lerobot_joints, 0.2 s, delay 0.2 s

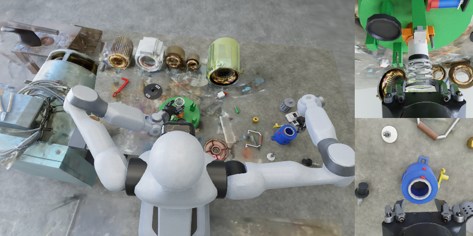R joints 94 12 -148 81 -11 21 -62, 381 -678 156, 9 -24 -97, 93 37 -1, 65. L joints -37 -54 102 -121 81 17 47, 512 -7 185, 76 -41 -50, 48 88 1, 59. Camera -170 2 1291, 46 0 -89, 2 -100 1
{"right_j1.pos": 93.5, "right_j2.pos": 12.3, "right_j3.pos": -147.7, "right_j4.pos": 81.1, "right_j5.pos": -11.1, "right_j6.pos": 21.1, "right_j7.pos": -62.4, "right_grip.pos": 72, "left_j1.pos": -37.0, "left_j2.pos": -54.2, "left_j3.pos": 102.5, "left_j4.pos": -120.9, "left_j5.pos": 80.7, "left_j6.pos": 17.1, "left_j7.pos": 47.1, "left_grip.pos": 66}

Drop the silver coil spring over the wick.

{"right_j1.pos": 93.5, "right_j2.pos": 12.3, "right_j3.pos": -147.7, "right_j4.pos": 81.1, "right_j5.pos": -11.1, "right_j6.pos": 21.1, "right_j7.pos": -62.4, "right_grip.pos": 73, "left_j1.pos": -35.4, "left_j2.pos": -55.0, "left_j3.pos": 103.1, "left_j4.pos": -119.8, "left_j5.pos": 81.7, "left_j6.pos": 18.1, "left_j7.pos": 47.2, "left_grip.pos": 20}
